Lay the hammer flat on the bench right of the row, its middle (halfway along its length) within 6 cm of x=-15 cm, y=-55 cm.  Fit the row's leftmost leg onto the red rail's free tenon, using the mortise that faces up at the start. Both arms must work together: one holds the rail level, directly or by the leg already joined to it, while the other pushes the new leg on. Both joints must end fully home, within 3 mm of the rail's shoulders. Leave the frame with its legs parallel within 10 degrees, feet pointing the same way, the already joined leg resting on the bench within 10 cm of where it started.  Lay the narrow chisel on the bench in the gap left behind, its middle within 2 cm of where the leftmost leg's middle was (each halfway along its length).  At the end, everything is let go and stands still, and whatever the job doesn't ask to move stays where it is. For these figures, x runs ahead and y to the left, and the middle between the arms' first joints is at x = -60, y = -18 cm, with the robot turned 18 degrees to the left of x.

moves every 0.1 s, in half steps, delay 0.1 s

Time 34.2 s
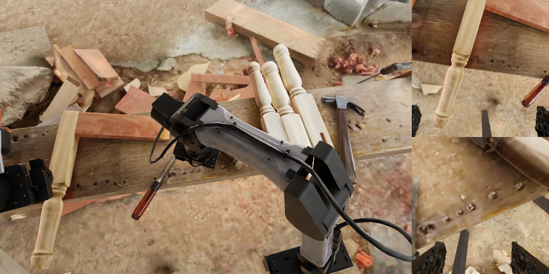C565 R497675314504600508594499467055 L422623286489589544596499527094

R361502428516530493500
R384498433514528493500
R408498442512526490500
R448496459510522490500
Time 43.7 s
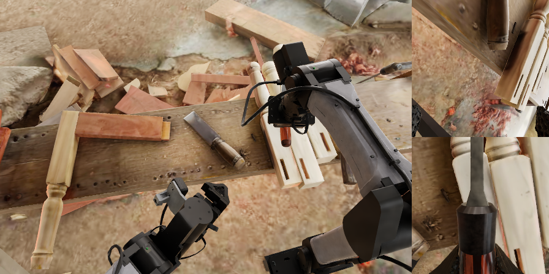C565 R557660337506598521600496494023 L514671289546564561544423546094

R575456587520454511490 L664508555554478442500
R548474570514460509490 L644500551553480446500
R528482556512466509490 L634486551551482448500
R504486536510474510490 L618462549547484447500
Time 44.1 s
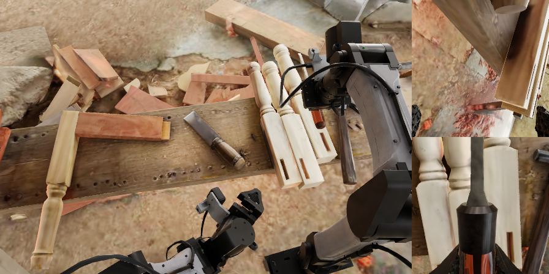C565 R573655346502597526600497507023 L535688291550551570535414537094

R488484526510480510490 L599462543542488452500
R481484522510486510490 L567468530533490464500
R483486523510490510490 L547474521527492473500
R483486523510494510490 L528470512520494482500
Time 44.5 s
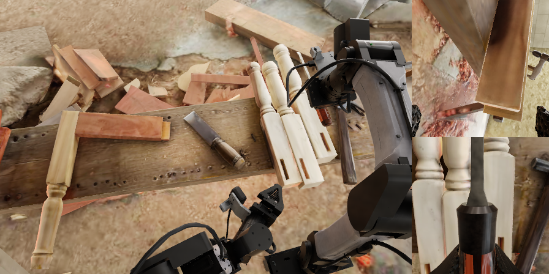C565 R575655348499597526599497515022 L552692297554529579517404523094

R485486523510494510490 L516470510515494487500
R485486523510496510490 L509474506512496490500
R485486523510496510490 L507480504510496494500
R485486523510496510490 L507484504509496496500
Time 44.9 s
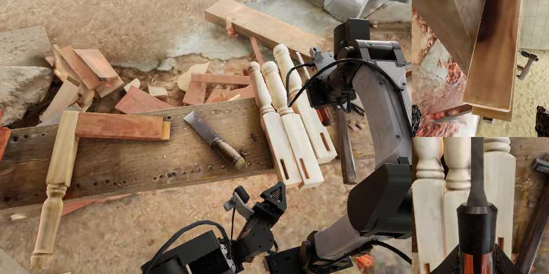C565 R575655348499597526599496516022 L554690298555522581512402519094

R485486523510496510490 L507488504507496497500
R485486523510496510490 L508488502507498497500
R485486523510496510490 L508488502507498497500
R485486523510496510490 L506490501507498497500
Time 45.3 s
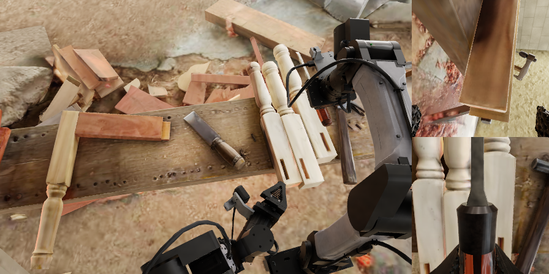C565 R575655348499597526599496516022 L554689298554522581511402518094

R487488522508496508490 L506490501507498497500
R492492519507498506490 L508490502507498497500
R495496513505498503490 L506490501507498497500
R497498512 L508490502507498497500
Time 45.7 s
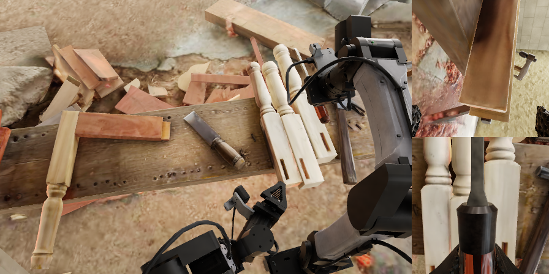C565 R574654349495596528598500518022 L554689298554522581511402518094

R499496512 L508490502507498497500
R500496510 L506490501507498497500
R500498510 L506490501507498497500
R500498510 L508490502507498497500
R500498510 L506490501507498497500
R500498510 L506490501507498497500
R500498510 L508490502507498497500
R500498510 L508490502507498497500
R500498510 L508490502507498497500
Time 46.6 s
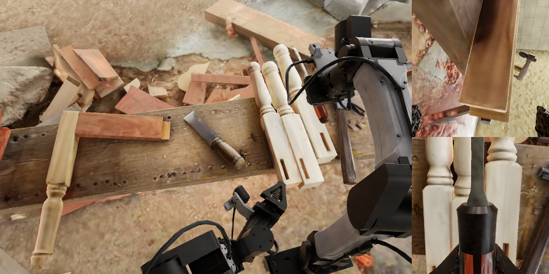C565 R573654349494596528598500518022 L554689298554522581511402518094

R500498508 L506490501507498497500
R501498506 L506490501507498497500
R501500504 L506492499507498497500
L506494501505498497500
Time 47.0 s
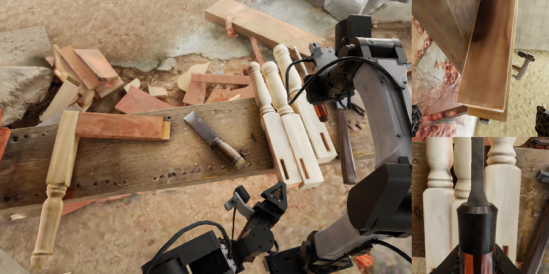C565 R573654350494595529598500518022 L554689298554521581511402518094

L504494501
L504494501
L504494501
L524498520512498492500
L541498536519500488500
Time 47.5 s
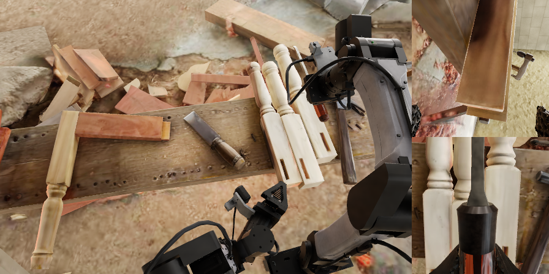C565 R573654350494595530598500518022 L555689298554520582510402517094

L539500535519500490500
L529494533518500492500
L525486534517500489500
L524486538517500489500
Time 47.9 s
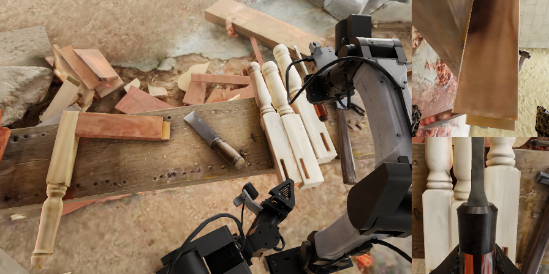C565 R573654351494595530598500518022 L561691302555512582507401510094

L519492535514500493500
L512496527512502494500
L513494523510502494500
L512496521507504495500
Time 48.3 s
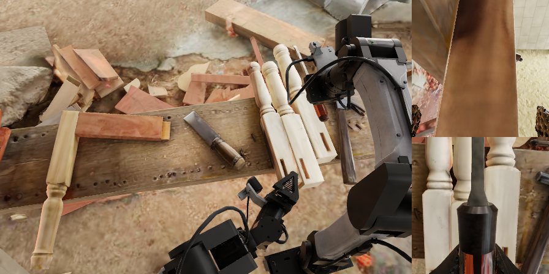C565 R573654351494595530598500518022 L564690307554506584503400505094

L512496519507504495500
L512498519507504497500
L512500519507504497500
L507500514504504499500
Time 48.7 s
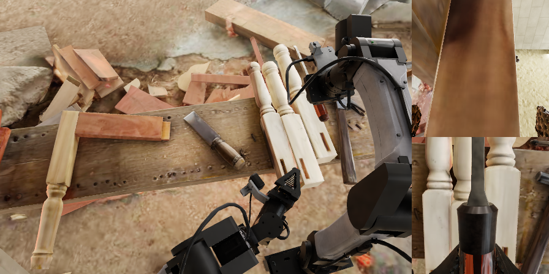C565 R573654351494595530598500518022 L566689309554503584501400503094

L504502509
L503502505
L503502505
L503502505
L503502505
L503502505
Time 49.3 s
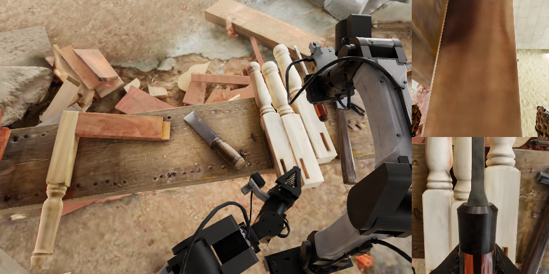C565 R573654351494595530598500518022 L567689310554503584501400503094

L501502504
hold
hold
L500496500
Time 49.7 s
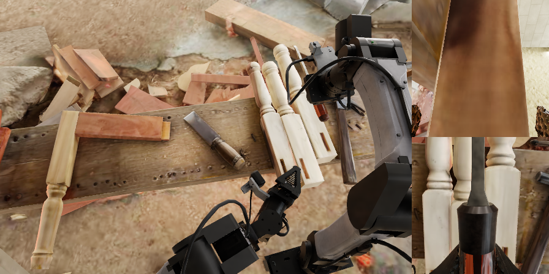C565 R573654351494595530598500518022 L567690311555502583501400502094

hold
hold
hold
hold
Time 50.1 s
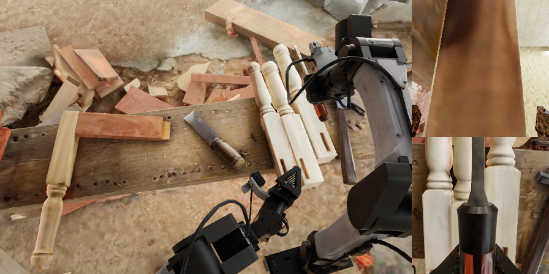C565 R573654351494595530598500518022 L567690311556502583501400502094

hold
hold
hold
L500500500500500500460
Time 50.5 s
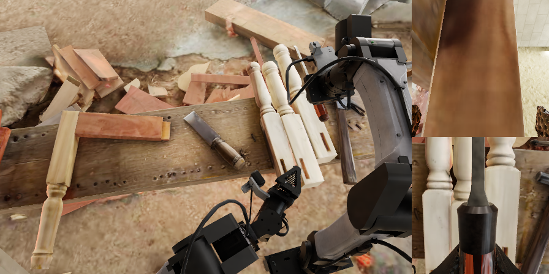C565 R573654351494595530598500518022 L567690311556501583501400501094

L500500500500500500460
L500500500500500500460
L500500500500500500460
L500500500500500500460
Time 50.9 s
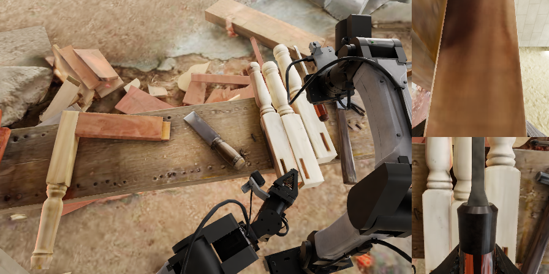C565 R573654351494595530598500518022 L567690311556501583501400501048

L500500500500500500460
L500500500500500500460
L502458500508498494490
L505416503515498489490
L503360503522498486490
L504306501528498484490
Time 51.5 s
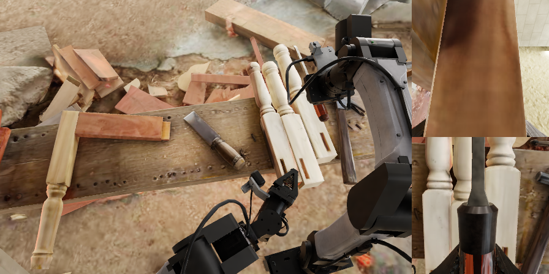C565 R573654351494595530598500518022 L567690311556502583501400501048

L482274506531502497490
L462248512536506506490
L434282522535512526490
L415340530531514544490
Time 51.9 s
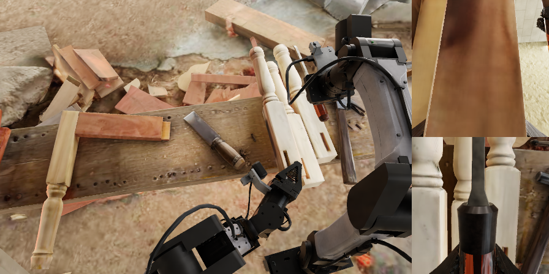C565 R573654351494595530598500518022 L564672312558501582507400497048

L405402530527516563490
L406444524522520575490
L411452515523524579490
L415442512528526578490
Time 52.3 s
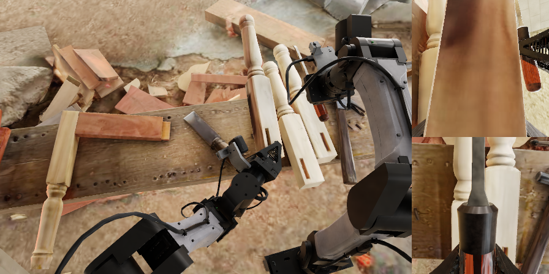C565 R573654351494595530598500518022 L547664321559517579537408492048

L413428511534526575490
L411420515539526574490
R486508497496500499490 L405418520543524573490
R473518492494500499490 L404416524547522572490
